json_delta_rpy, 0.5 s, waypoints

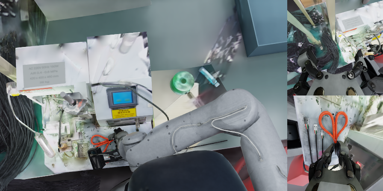R 287 120 29, 25 31 -92, 94 16 31, 8. L 354 454 360, 76 -31 -57, -37 -93 1, 121. Camera 186 39 1286, 19 -3 -98, -16 -99 0

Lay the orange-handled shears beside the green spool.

{"right": {"position": {"x": -29.6, "y": -92.5, "z": 151.2}, "rotation": {"roll": -0.2, "pitch": -0.4, "yaw": 20.2}, "grip": 0.00}}
